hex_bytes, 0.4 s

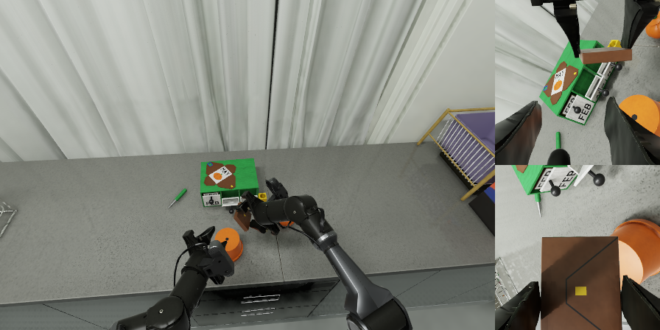R -5 655 381, -63 71 33, 59 70 -40, 58. L -80 603 285, 29 35 89, 46 76 -45, 45. Camera 854, 0 75 66, 100 0 0

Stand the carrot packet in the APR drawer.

70B75E8388B277484C7C77FB7F680080A7F98008C3
